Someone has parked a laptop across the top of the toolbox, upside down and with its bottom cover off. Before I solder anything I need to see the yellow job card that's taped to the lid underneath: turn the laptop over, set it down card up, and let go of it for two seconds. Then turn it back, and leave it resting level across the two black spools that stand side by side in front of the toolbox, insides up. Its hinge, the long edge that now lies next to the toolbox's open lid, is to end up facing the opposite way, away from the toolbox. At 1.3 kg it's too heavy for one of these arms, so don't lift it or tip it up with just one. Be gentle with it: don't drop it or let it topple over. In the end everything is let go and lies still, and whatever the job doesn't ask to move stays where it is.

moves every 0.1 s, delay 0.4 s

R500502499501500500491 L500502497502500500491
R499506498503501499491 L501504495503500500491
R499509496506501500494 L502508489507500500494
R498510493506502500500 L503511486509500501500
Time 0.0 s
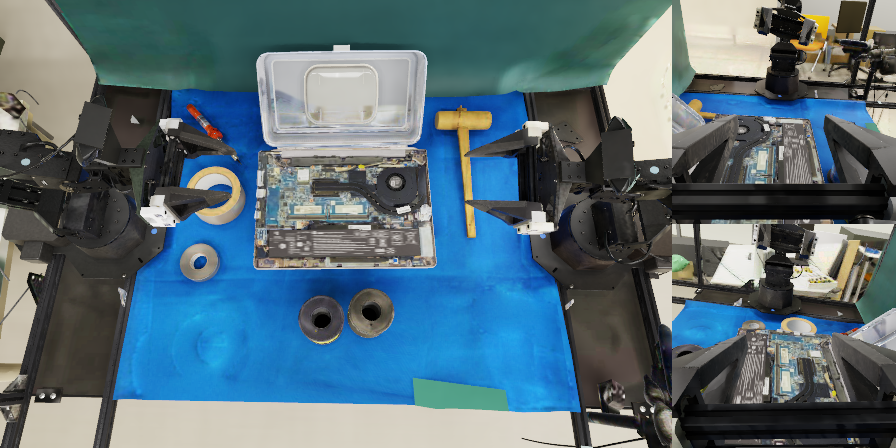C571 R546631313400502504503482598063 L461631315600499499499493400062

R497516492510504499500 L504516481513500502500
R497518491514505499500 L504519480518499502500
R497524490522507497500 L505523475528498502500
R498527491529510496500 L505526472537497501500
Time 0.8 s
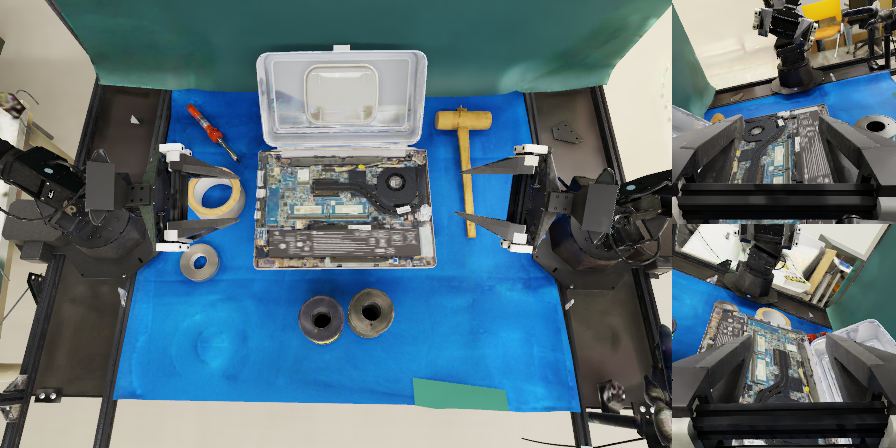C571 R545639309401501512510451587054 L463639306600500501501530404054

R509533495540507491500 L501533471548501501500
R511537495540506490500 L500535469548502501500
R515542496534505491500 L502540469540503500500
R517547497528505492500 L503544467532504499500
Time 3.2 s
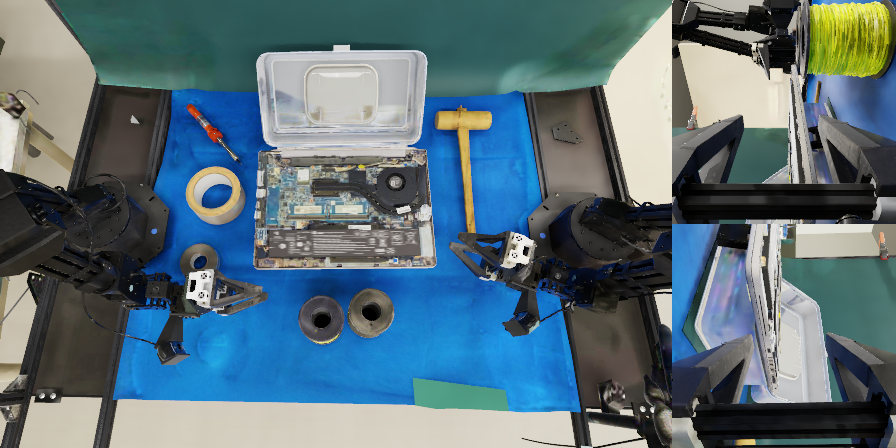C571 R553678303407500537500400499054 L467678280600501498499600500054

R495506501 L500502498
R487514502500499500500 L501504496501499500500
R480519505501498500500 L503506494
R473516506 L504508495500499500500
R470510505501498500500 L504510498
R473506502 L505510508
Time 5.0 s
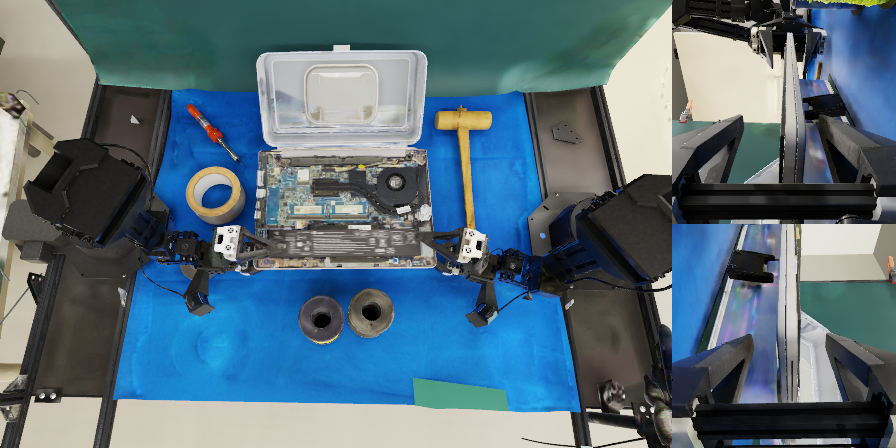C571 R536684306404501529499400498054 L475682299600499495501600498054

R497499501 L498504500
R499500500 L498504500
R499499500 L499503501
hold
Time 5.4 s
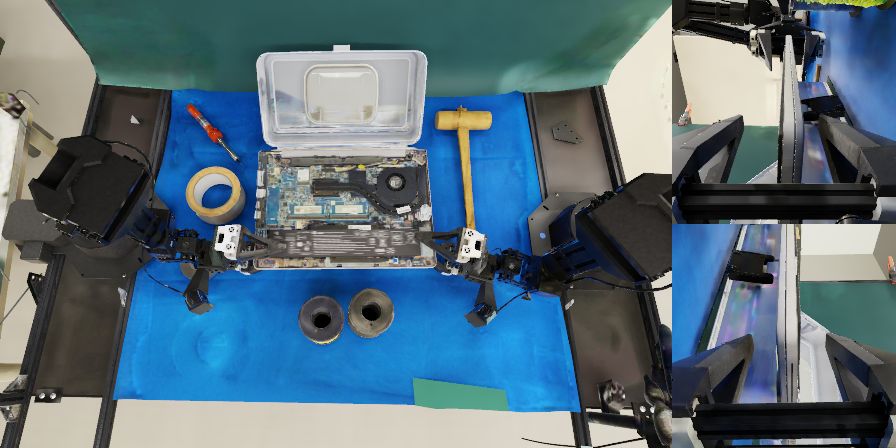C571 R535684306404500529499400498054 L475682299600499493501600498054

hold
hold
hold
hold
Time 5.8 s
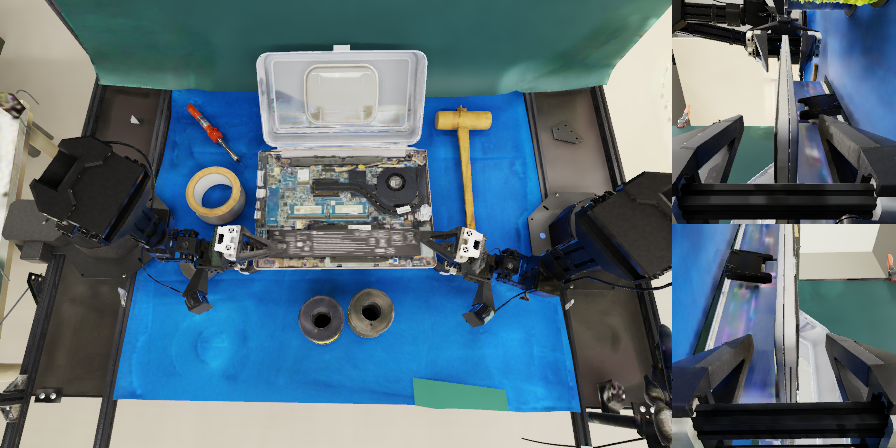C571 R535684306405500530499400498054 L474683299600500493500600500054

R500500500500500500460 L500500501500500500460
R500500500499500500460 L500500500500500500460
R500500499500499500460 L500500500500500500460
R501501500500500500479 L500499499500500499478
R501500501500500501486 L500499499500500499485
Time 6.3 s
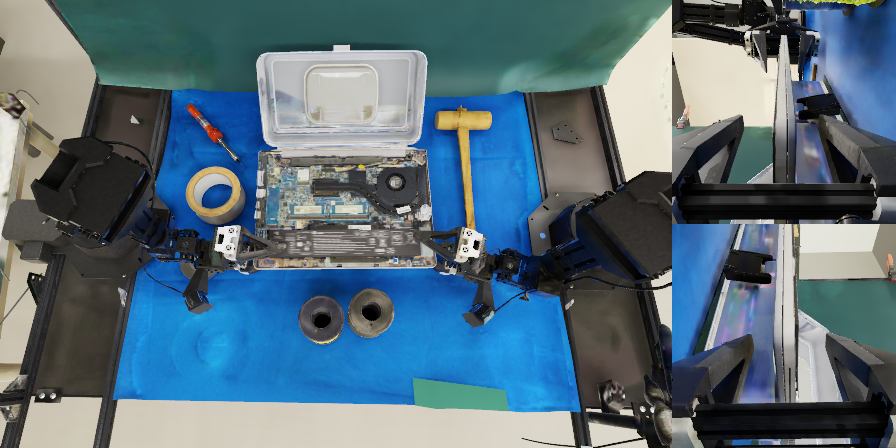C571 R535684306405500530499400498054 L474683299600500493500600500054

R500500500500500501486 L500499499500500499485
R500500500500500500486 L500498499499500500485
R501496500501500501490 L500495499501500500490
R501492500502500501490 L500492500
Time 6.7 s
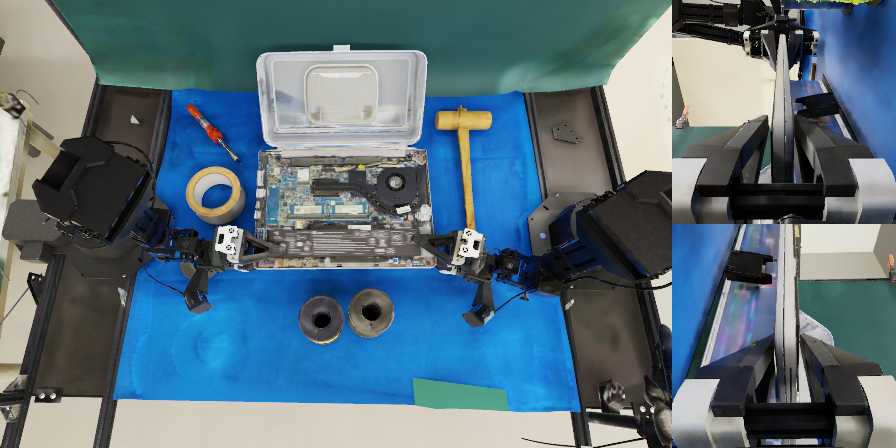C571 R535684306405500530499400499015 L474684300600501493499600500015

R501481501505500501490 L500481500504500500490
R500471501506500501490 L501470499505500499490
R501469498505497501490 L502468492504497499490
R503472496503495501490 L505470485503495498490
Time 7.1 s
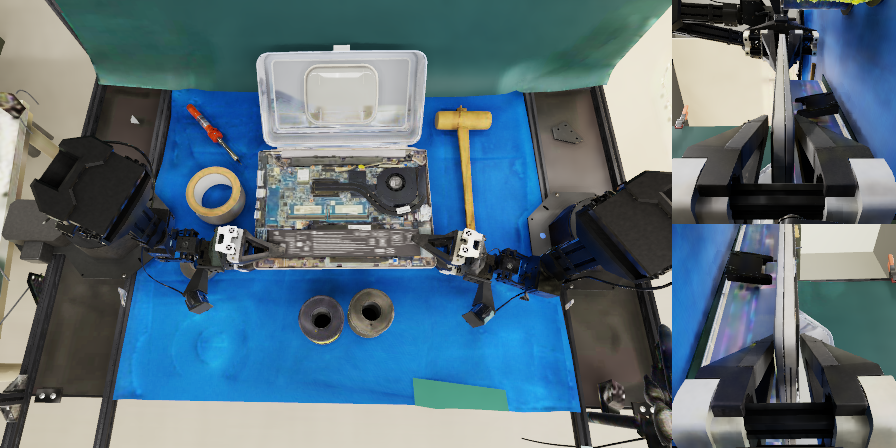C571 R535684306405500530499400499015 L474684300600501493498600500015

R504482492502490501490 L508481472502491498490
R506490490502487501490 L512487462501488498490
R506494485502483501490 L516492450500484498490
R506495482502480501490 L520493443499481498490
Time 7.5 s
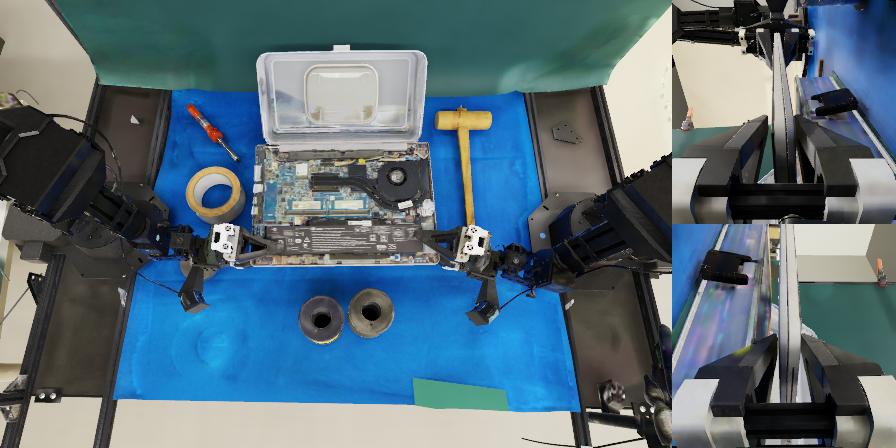C571 R535676305404499528500400495015 L474677299600504496497600505015

R505496478501478501490 L523494437498479498490
R503497478501477501490 L525493434498478498490
R502496477501476501490 L527493435498478497490
R501495476501476502490 L529491436498477497490
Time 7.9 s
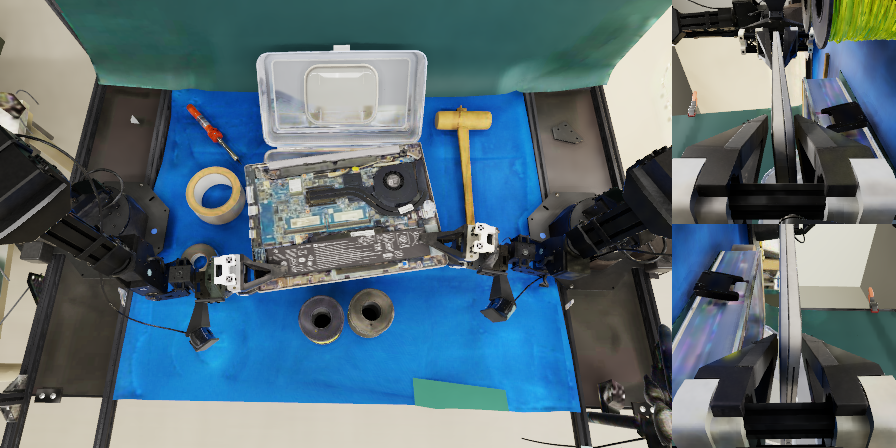C571 R536674302401499513501400494015 L478674286599504512496600507016

R500495476501477502490 L531490440498478497490
R499495475501478503490 L531488442498479497490
R496494476501480503490 L528488447498481497490
R494494477501481503490 L526486450498483496490
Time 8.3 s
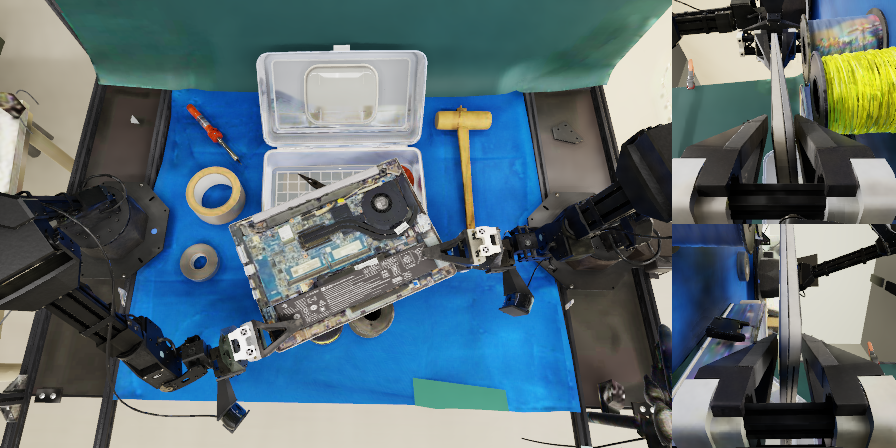C571 R537674295401500487501400495015 L485676264593504537494600506016

R494494480501484503490 L523484460498486496490
R495494483501487503490 L520482467498489496490
R496497488501491503490 L515484478497493496490
R497501492500494503490 L511487486497496496490
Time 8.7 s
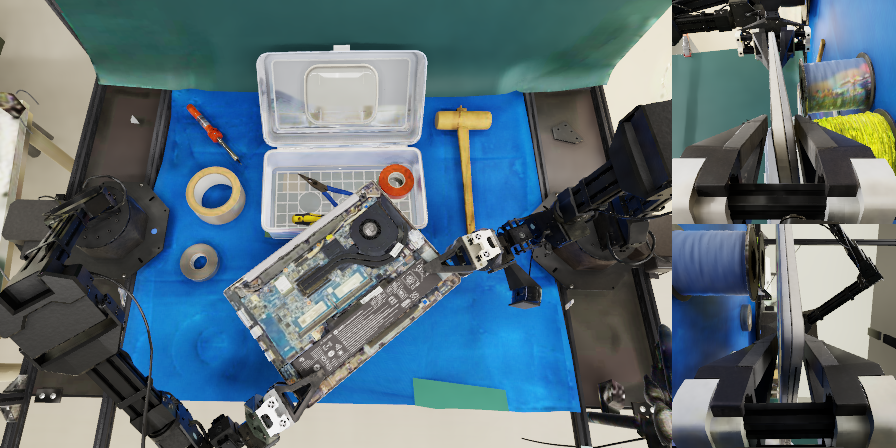C571 R537674288407500463502400496016 L494677245580503559492600506016

R498508495499496502490 L507494492496499496490
R498513497 L505498495496500495490
R498512497499499501490 L505498496496500495490
R498512498498499500490 L505498496496501494490
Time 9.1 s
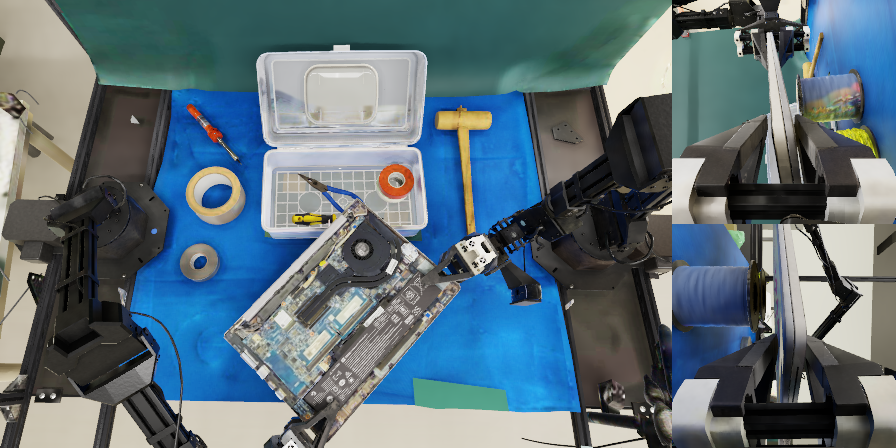C571 R536675283413500451502400496016 L499679235572502569492600505016

R498511497498499499490 L506498497494501493490
R499512497498499497490 L505498497495501494490
R499510498499499497490 L506497497496501496490
R499507497 L505498498497501498490
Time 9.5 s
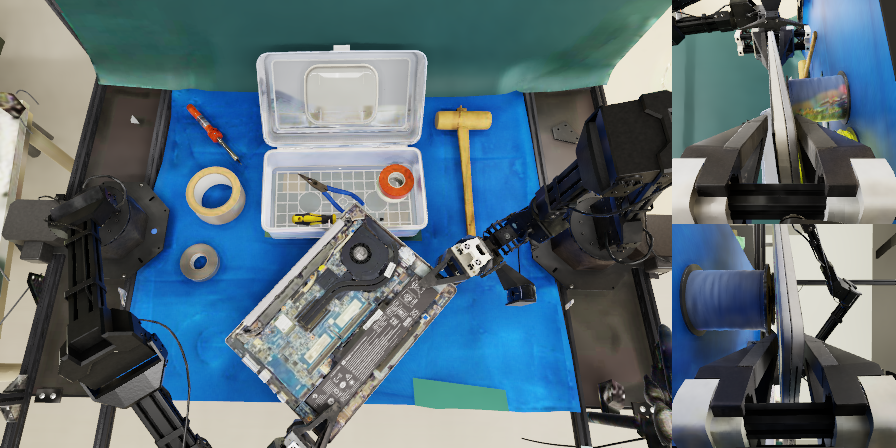C571 R536679283413499450503400497015 L499683235571501570493600505016

R499506497 L505497498496501498490
R500505497 L505496498496501498490
R499505498 L505498498497501499490
R500506497 L505497498496501499490
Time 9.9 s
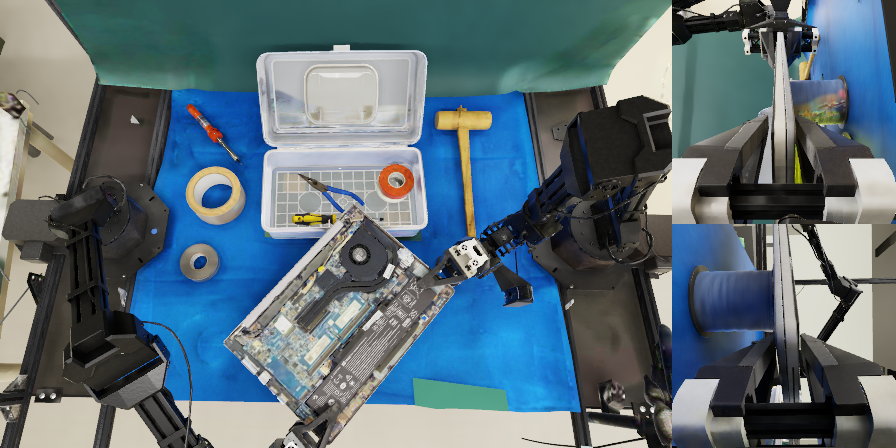C571 R535681283413498450502400499015 L499683234571499570498600503015

R500505498 L505497499496501499490
R499504498 L505497498497501499490
R499504498 L505496498496501498490
R499504498 L505497498497501499490
R499505498 L504497498497501499490
R499504498 L504496499497501499490
R500505498 L504497499497501499490
R499504498 L504497498497501499490
R500504498500499498539 L505497498497501499539
R500504497500499498539 L504497498497501499539
R500504498500499499531 L504495498497501498531
R501503498500499499511 L504491498498500497512
R501502499 L503491499
L502493500
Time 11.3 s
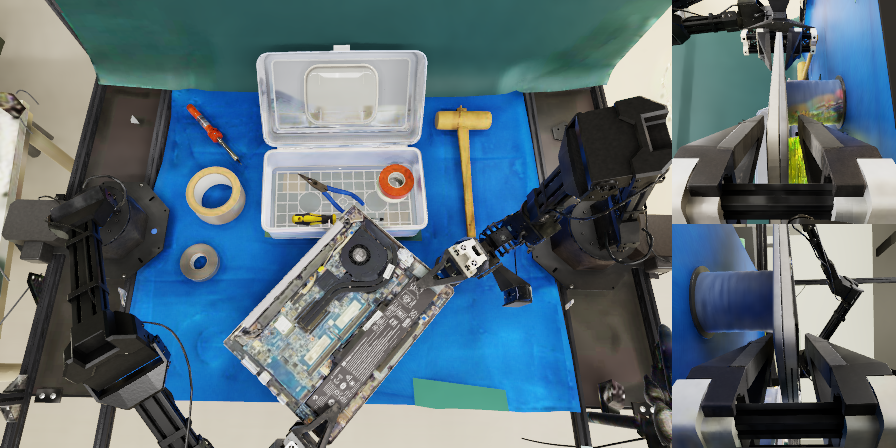C571 R535681283413499450502400499032 L499684234571500570498600502031

L501496501
L500496500
R502499499500502500500 L495496501500502500500
R503498499500503500500 L490496502499503500500
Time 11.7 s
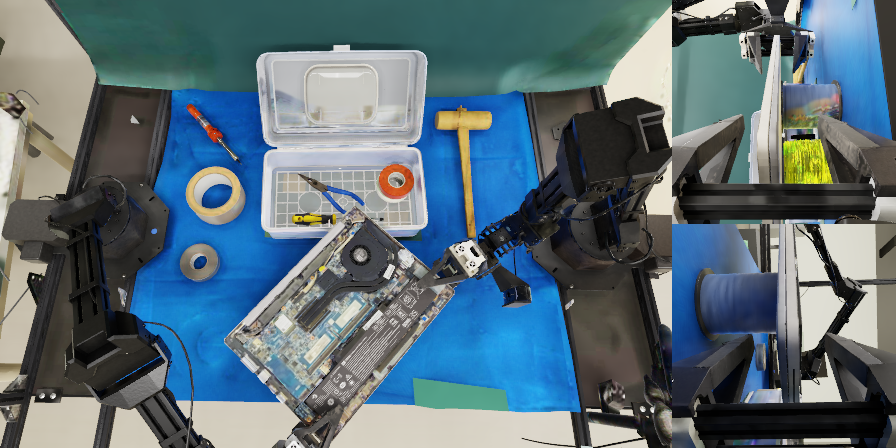C571 R535682283414500449501400499053 L500684234572501570499600500053

R506498498500507500500 L477494506500507500500
R509497498500512500500 L466491510499511500500
R511498494500515500500 L453493512499516500500
R511499491500518500500 L446495517500518501500
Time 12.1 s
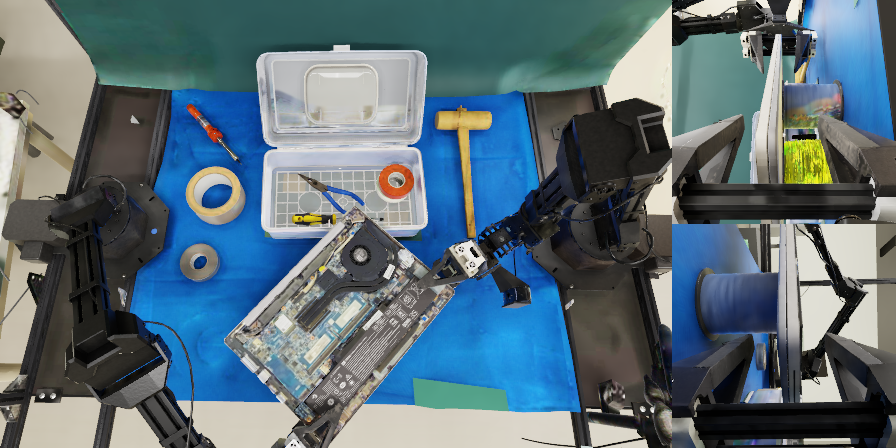C571 R535682282414500450501400499053 L500684234572500570499600500053

R508500490501520500500 L444497522501519501500
R507501491501521500500 L445498527501519501500
R502501491501525500500 L446499534502522501500
R496499490500528500500 L446499540502524501500
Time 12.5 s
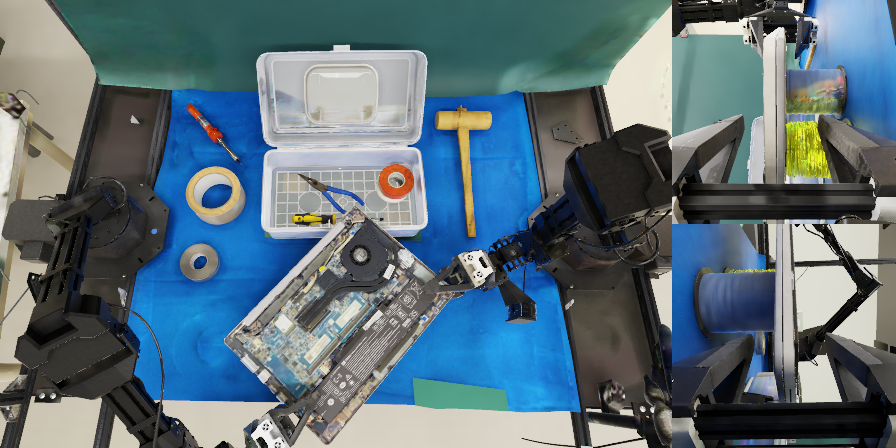C571 R537681280407499462501400500053 L489683240580500560501600499053

R491498486500528500500 L457501547503526502500
R487496486499528501500 L469503552503527502500
R483497487498527500500 L490503555503526502500
R481498486498526500500 L505503556504524501500
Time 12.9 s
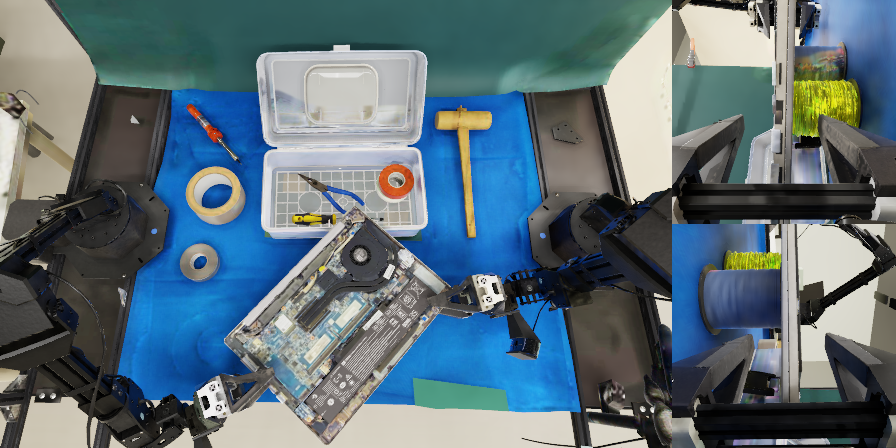C571 R539682275401500486500400498053 L471682249592500538501600498053

R482500486499524500500 L520504553505520501500
R483500486499521500500 L527505548505517501500
R484500487499519500500 L531505541504516501500
R484499488499517500500 L532506537503515502500
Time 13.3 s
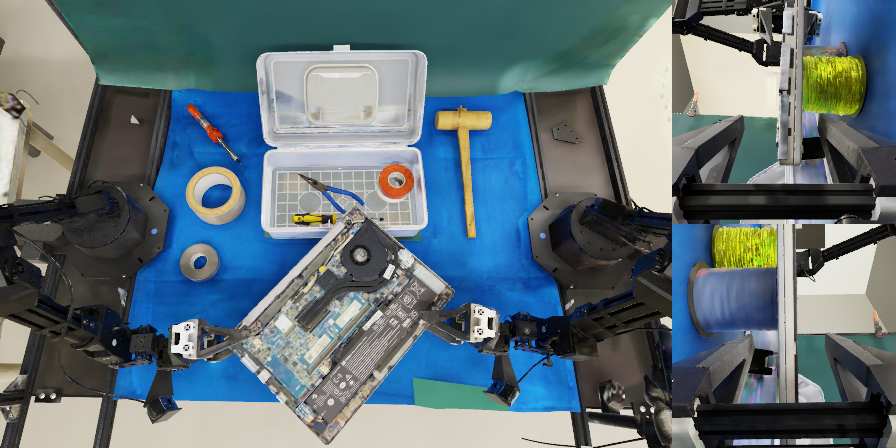C571 R534682269402499518500400498053 L463680264600499505501600496053

R485498490499516501500 L530508532502514503500
R485497492500515501500 L528508529502512503500
R488497495500512501500 L520507519503509503500
R490496499499509501500 L513507512502507502500
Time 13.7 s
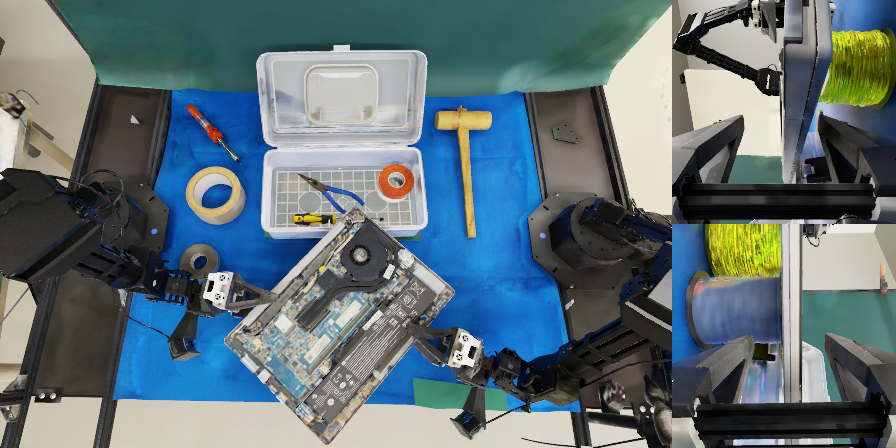C571 R528682265409500542499400498053 L475680278599497483502600498053

R492496502499506501500 L504507504502504502500
R494496502499503501500 L499507502
R496496502 L497508502
R496495502 L497508502
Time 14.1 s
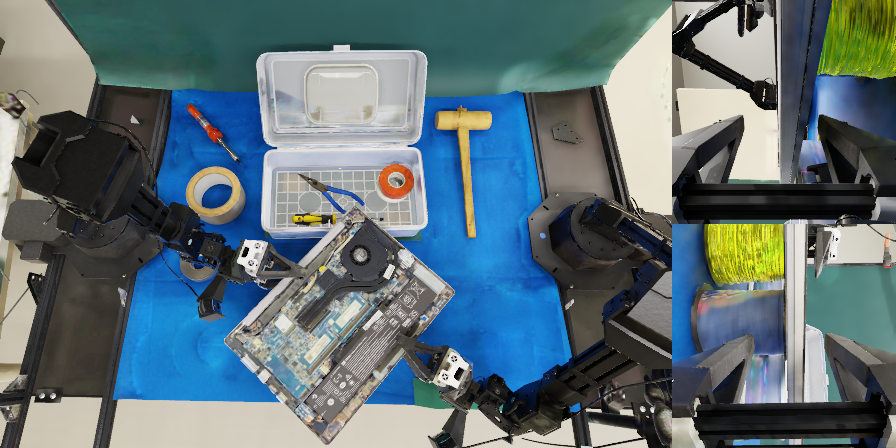C571 R525683261416500554499400498053 L485680288596499472501600498053

R496495502 L497507503
R496495502 L497508503
R497496502 L497507503
R498496500 L497506503
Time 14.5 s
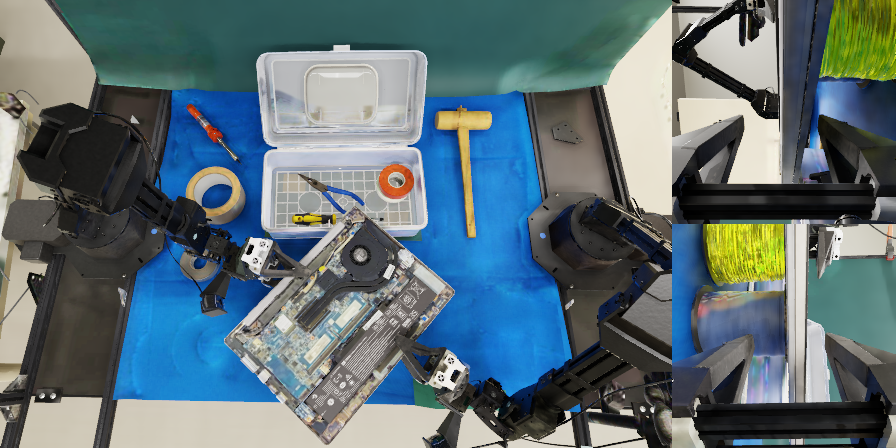C571 R524683261418501557499400499053 L487680287595498468501600498053

R499497500 L496506501
R499498500 L498503500
R500498499 L498502500
hold
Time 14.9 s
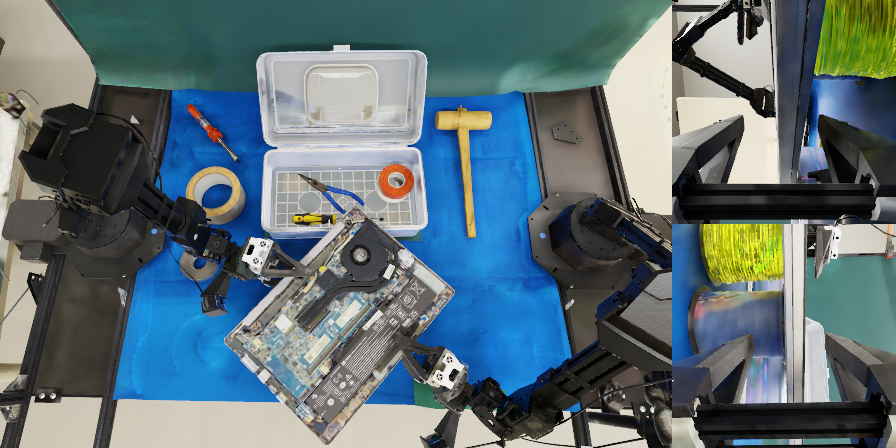C571 R524683261418500558499400499053 L487681288595499468501600499053

hold
hold
hold
hold
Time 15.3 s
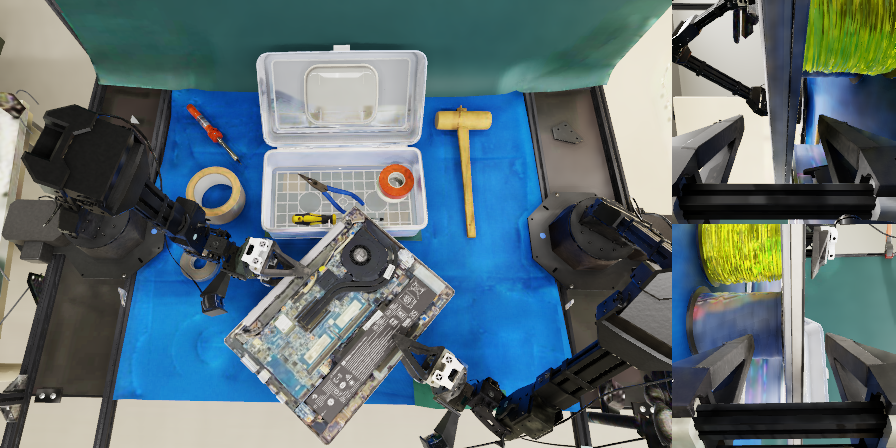C571 R524683261418500558499400499053 L486682288595500469499600499053

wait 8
R500500500500500499460 L500499500500500500460
R500500499500500500460 L500500500500500500460
R500500500500500500460 L501500500500500500460
R500501500500500500479 L500500500500500500478
R500503500500500499486 L500500501500500500485
R500502500500500499486 L500499500500500500485
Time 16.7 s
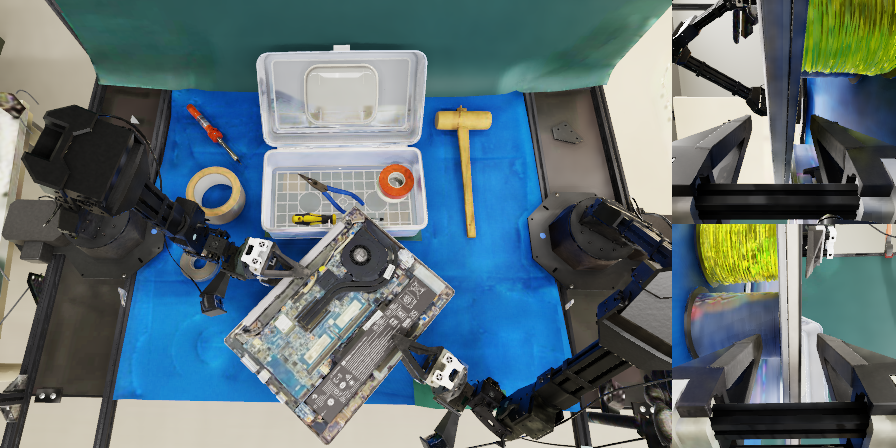C571 R524682261418500558499400499030 L486682288595501469499600499031

R500502499500500499486 L501500501500500500485
R500497500 L500494500
R500493500 L500491501
R500480499498500501490 L501480499497500501490
R500470499495500503490 L501469499494500501490
R501454497487500507490 L501457497485501502490
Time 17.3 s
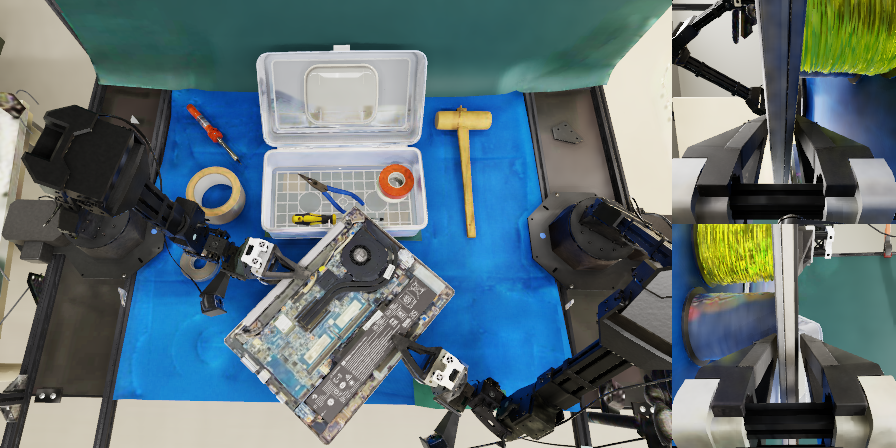C571 R523682261418500558500400499015 L486682288595501469499600500015

R501445496481501510490 L502451496479500504490
R502438495474501513490 L502445494472501507490
R502434494470501515490 L502442491468501509490
R502433492467501516490 L502441490466501509490
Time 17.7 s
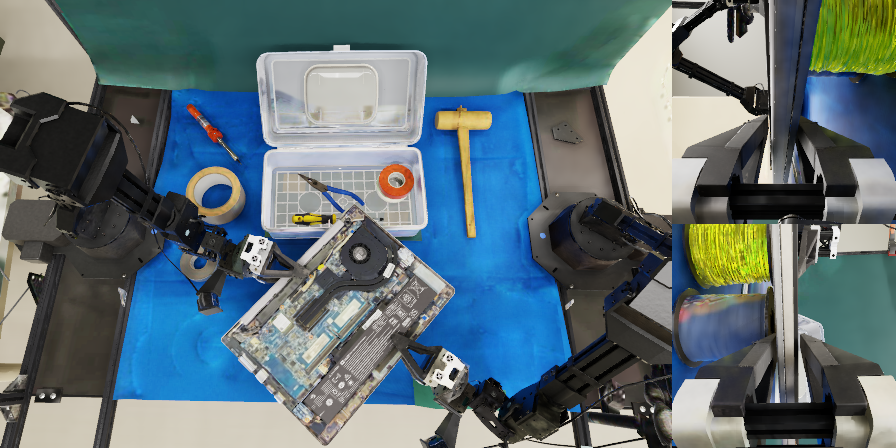C571 R523677261419503558499400503015 L486678288595505469494600497015

R502434492467501516490 L503441489467501509490
R503438491467500517490 L503445488467501510490
R503440491467500517490 L504446488467501510490
R503444491467500518490 L504448488467500509490
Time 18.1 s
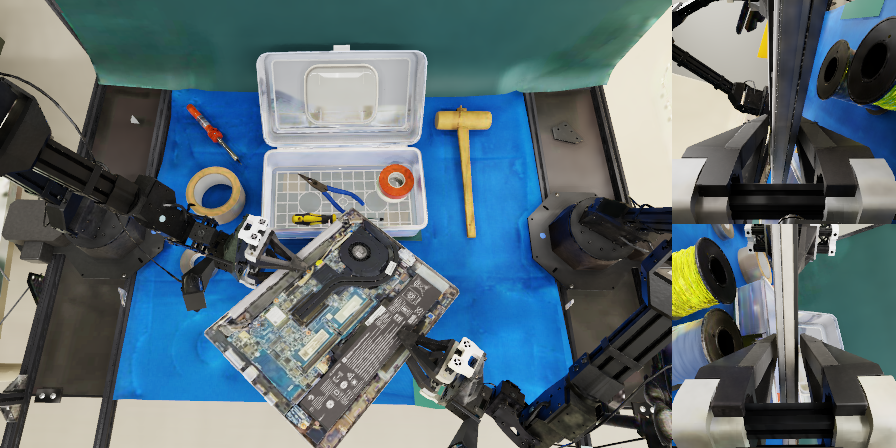C571 R523660261420510559513406533015 L485664287594508467480592465015

R502446492468499518490 L503451488467500509490
R502453492468499518490 L502456488467500509490
R501456494467500519490 L502459490467500509490
R500463495467500519490 L501464490467500510490
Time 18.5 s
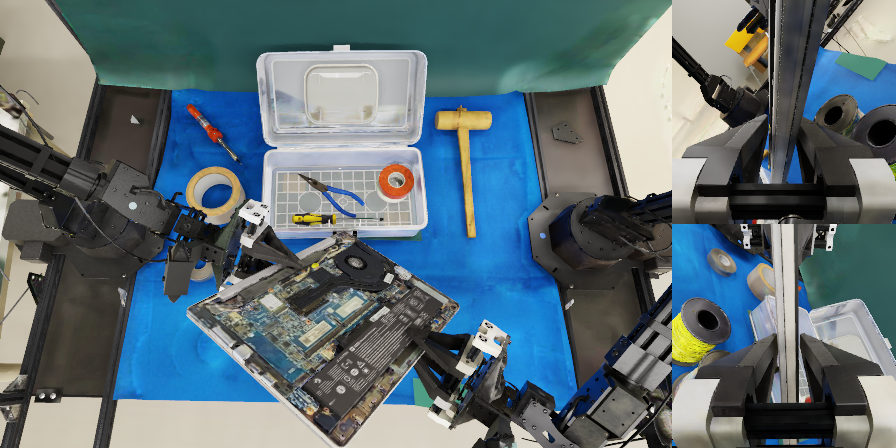C571 R523643260419519556529430565015 L484651283592511463466566433015

R500467495467500519490 L501469491467500510490
R499475496468499519490 L500475491467499510490
R499480496469499519490 L500480491468499510490
R499490497470499519490 L499487491468500510490
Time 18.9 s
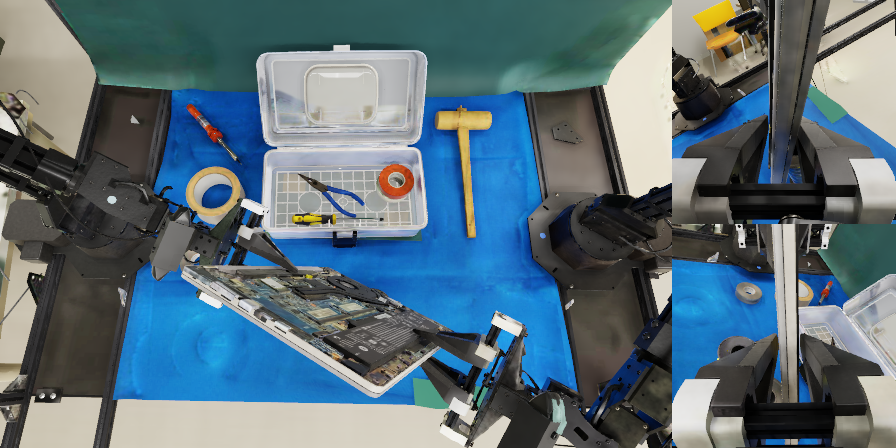C571 R523633258417524550541466585015 L483642279590512459457528414015

R498496498471499519490 L498492492468500510490
R497505498472499519490 L497499493468500510490
R496512499473499519490 L496507491468500511490
R495519499473499519490 L496513491469500511490
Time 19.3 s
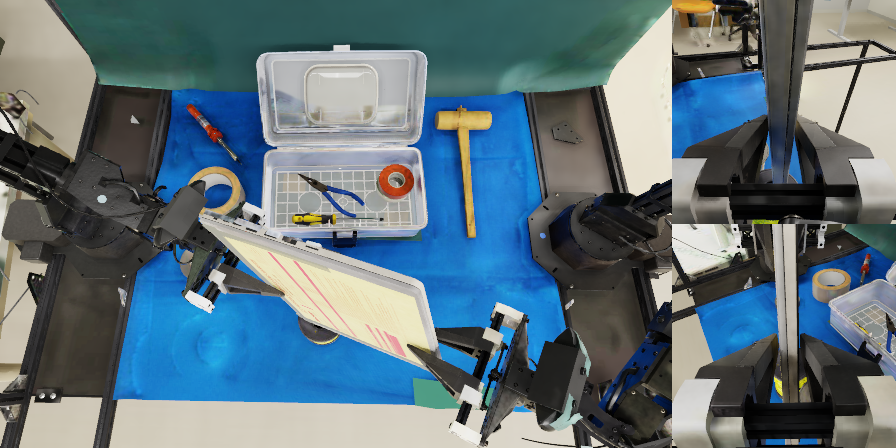C571 R523630258414526543546506589015 L481640276589512456457490410015

R495525498474499518490 L495517492470500511490
R494530497476499517490 L495522493471501510490
R493536496478499516490 L495526492473501510490
R493540495479498516490 L495527493474501510490
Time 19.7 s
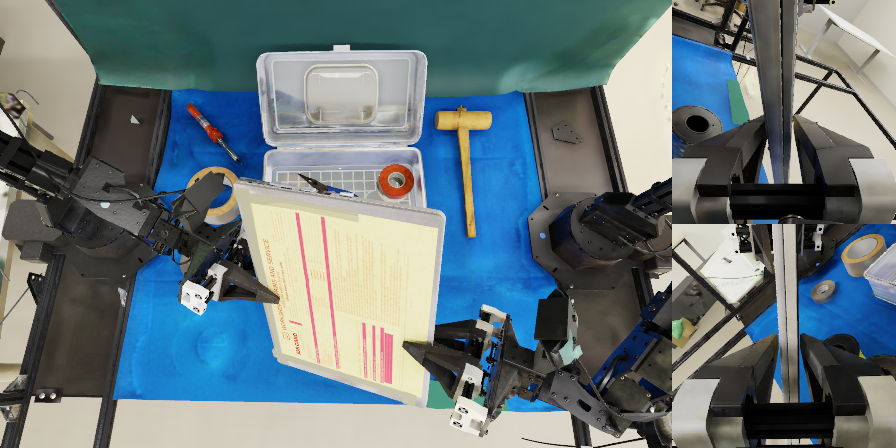C571 R522635259409522536542554573015 L479643274588509453465444425015

R492542495479498516490 L495529493474501510490
R492543495480498516490 L494532495474501510490
R492545496480499516490 L495532496474500509490
R493545496482499515490 L496532497476500508490
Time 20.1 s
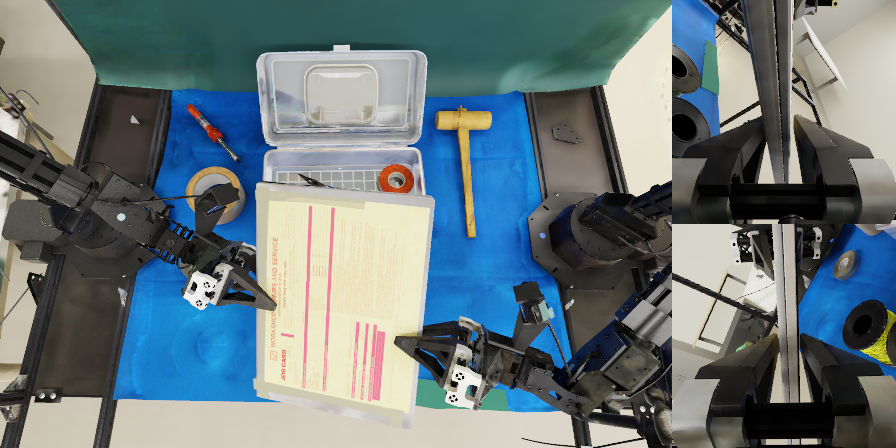C571 R521647259406516531530584545015 L476653272587506451479415451015

R494545497484499513490 L497533498479500507490
R496538498490499510490 L498529499485500504490
R497533498495499507490 L500525500490499502490
R498523497500499505490 L501518500495499499490
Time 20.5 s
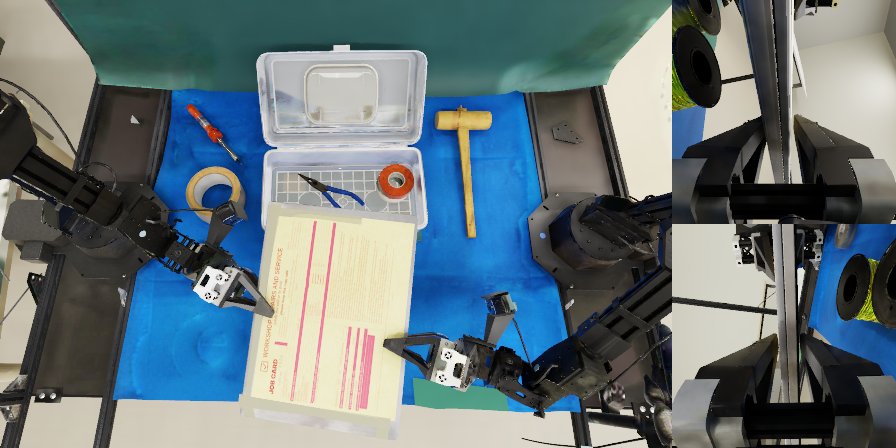C571 R518664259405509529513598515015 L473666270585504448494402482015

R499515497503499504490 L503511499498499497490
R500508496504499503490 L503506499499500497490
R500507497504499502490 L504503498499500496490
R500504496503499502490 L504501498499500497490
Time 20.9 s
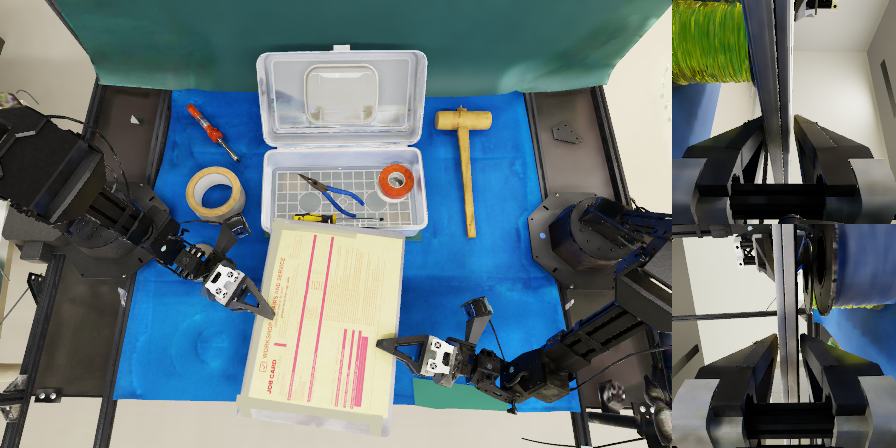C571 R517678259404504528504600498015 L472678271586503448503400499015

R500503496502498502490 L504499498
R500503496 L504499498
R500503496 L504500498
R500503497 L504500498
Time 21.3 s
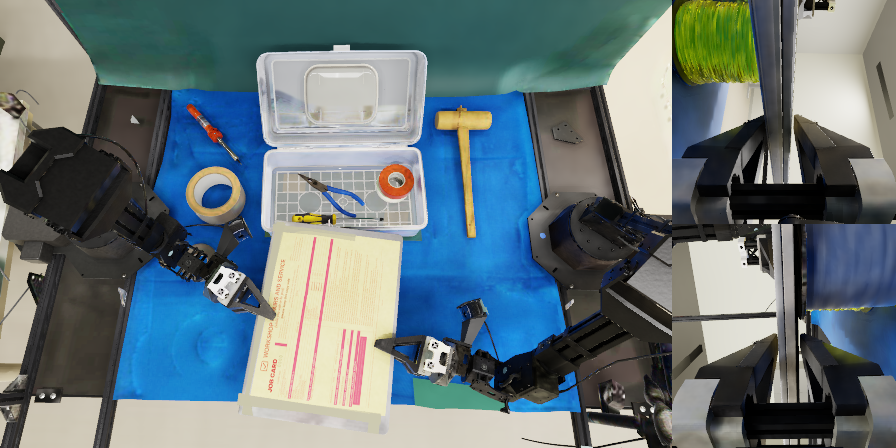C571 R517681259404502529502600499015 L472682271586501449502400501015

R500503496 L504499498
R500503497 L504499498
R500503497 L504499498
R500502497 L504499498
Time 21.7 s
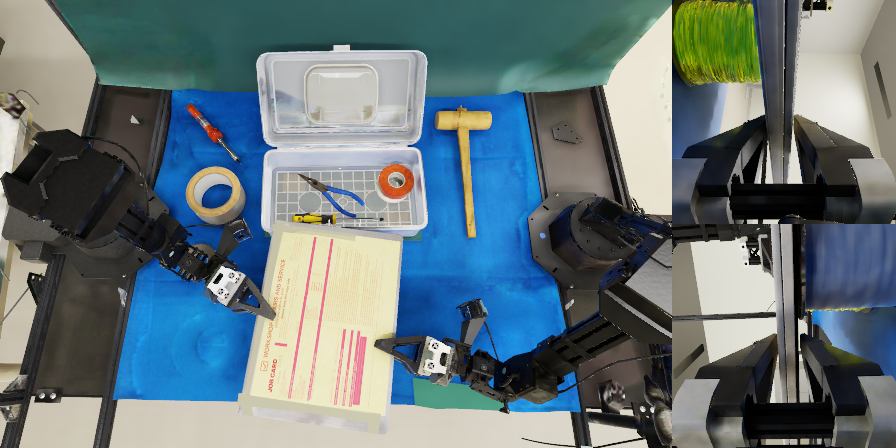C571 R517681259404501529501600499015 L472682271586501449502400501015

R500503497 L504499498
R500502497 L504499498
R500503496 L504500498
R500502497 L503499498
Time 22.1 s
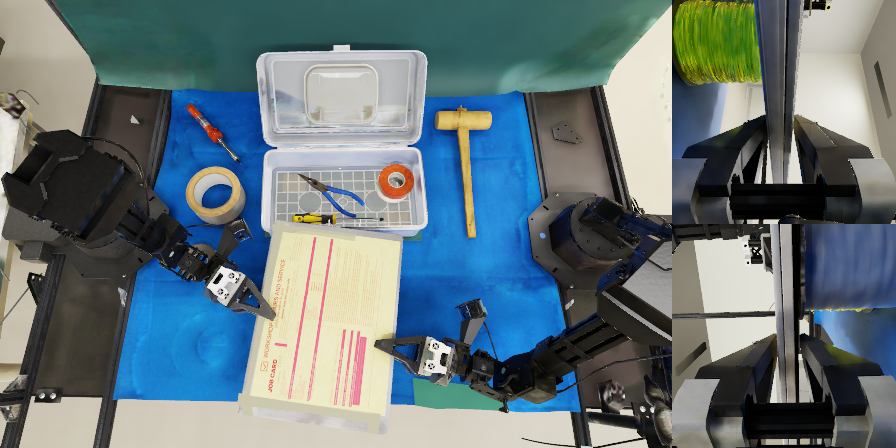C571 R516681259404500528500600500015 L472682271586501449502400501015

R500502497 L504499498
R500502497501499499540 L504499498500500499539
R500503497501499499540 L504498498500500499539
R501503499501500499531 L503500499501500499532
R502504501501501499511 L500501499501501500512
R502502501
R501501502
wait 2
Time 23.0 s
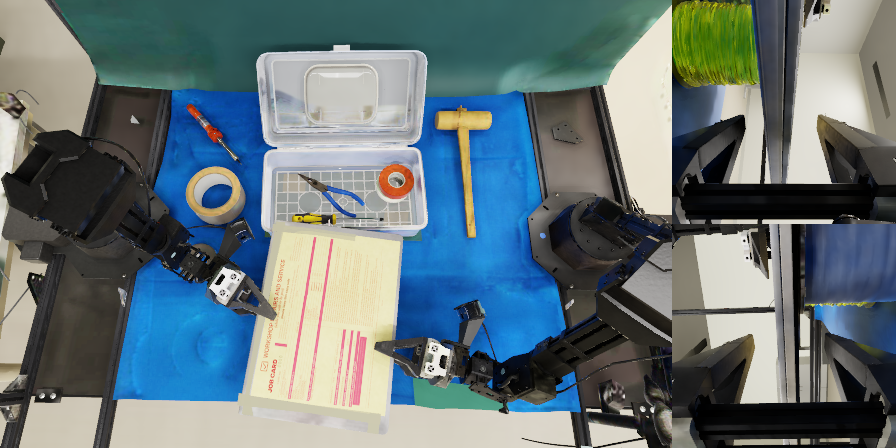C571 R516681258404500527500600500052 L473681270586500449501400501052

R504500502501499499500 L497499500500498499500
R507499502 L494499498500496500500
R515498505501497500500 L484498494500492500500
R522495506500495500500 L475497491500490501500
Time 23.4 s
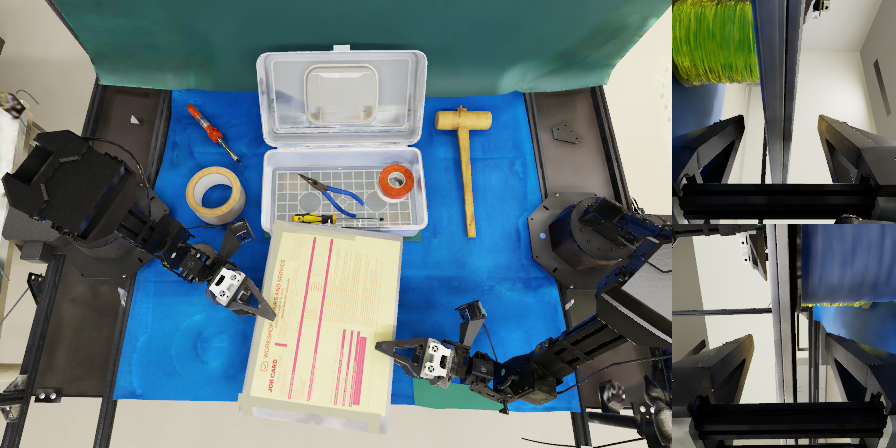C571 R516682258404500527500600500053 L472682270585500448501400501053

R526493510499494501500 L470497489499488500500
R527492512498494501500 L470496491499485500500
R526492516499493502500 L472497492499483500500
R524493519499493501500 L473499492499481501500
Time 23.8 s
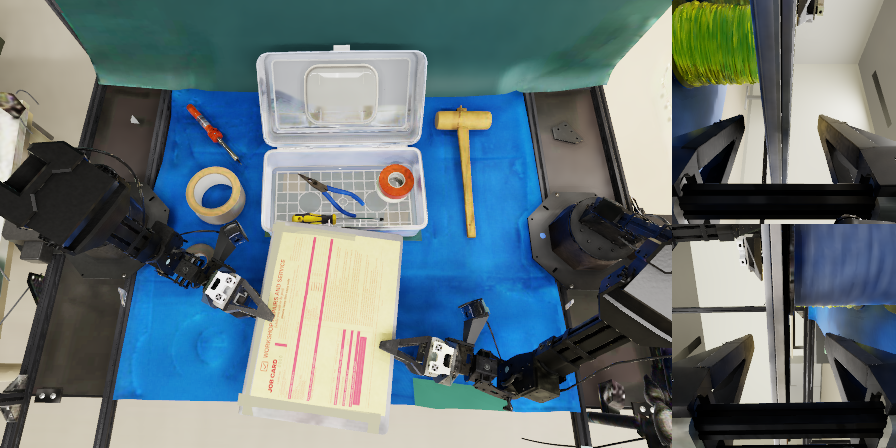C571 R519683259403501526502600502053 L471681269589500454500400500053

R521492525499491501500 L479498488499476500500
R519493530499490501500 L482498483499473500500
R513493537499489501500 L488500478498470500500
R507495544500490500500 L493501476498468501500
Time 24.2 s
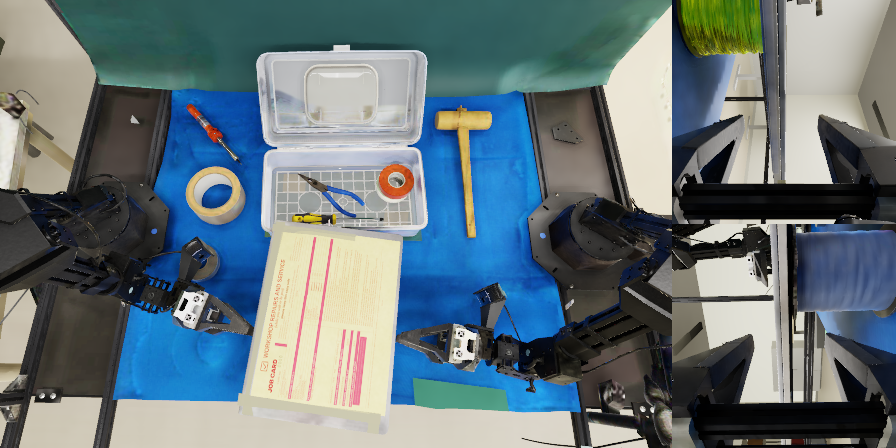C571 R528682263402501518501600501053 L461681265595500470500400500053

R501498541500492500500 L500502479498472501500
R497500535500493500500 L504502482499477500500
R497500524500494500500 L506501488499484500500
R497501518500496499500 L506499492499489499500
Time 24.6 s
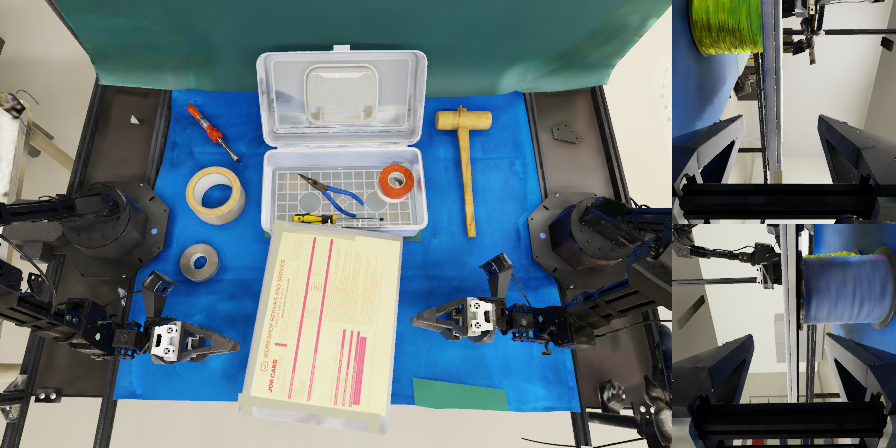C571 R534680272400500504500600500053 L455680257600499502499400499053

R500502510 L504499497499494499500
R501501506 L503499499
R503501505 L501499500
R503501505 L501498500
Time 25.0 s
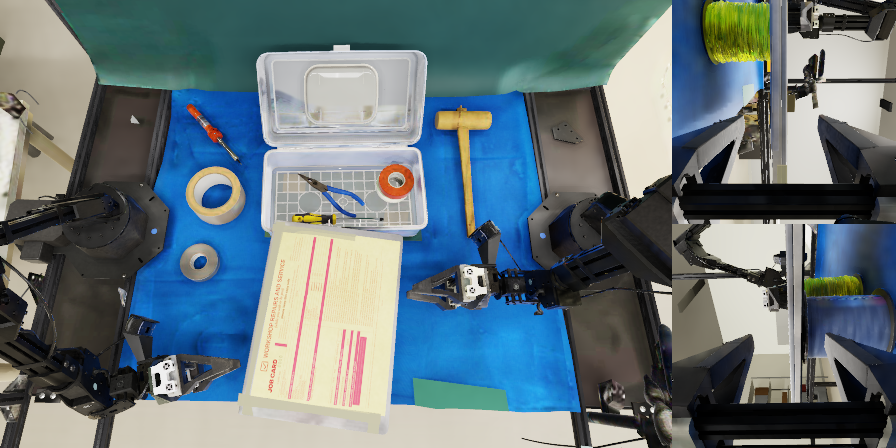C571 R532680282400499496499600501053 L456681251596500527500400500053

R502501507 L501498500
R502501505 L501498500
R501500504
L501498499
